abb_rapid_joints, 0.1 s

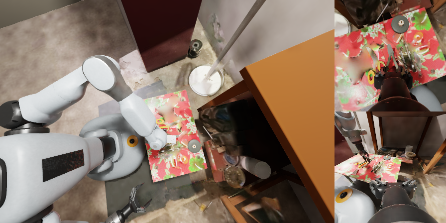R joints -120 74 70 137 20 -32 -36, 300 -317 135, 78 23 -59, 29 -96 0, 102. L joints 145 77 -85 -88 -163 29 -46, 476 -20 54, 10 -7 -99, -33 -94 3, 62. Camera 504 40 888, 4 14 -99, 97 -23 0
T_ROB_R: MoveAbsJ [-120.0,74.1,70.3,136.9,19.7,-32.5,-35.9], vmax, fine, tool0;
T_ROB_R: g_MoveTo 101.8;
T_ROB_L: MoveAbsJ [144.6,77.2,-84.9,-88.4,-162.6,28.5,-46.1], vmax, fine, tool0;
T_ROB_L: g_MoveTo 62.3;

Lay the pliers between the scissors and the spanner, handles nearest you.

T_ROB_L: MoveAbsJ [144.7,77.4,-85.2,-88.1,-162.8,28.5,-46.2], vmax, fine, tool0;
T_ROB_L: g_MoveTo 21.3;
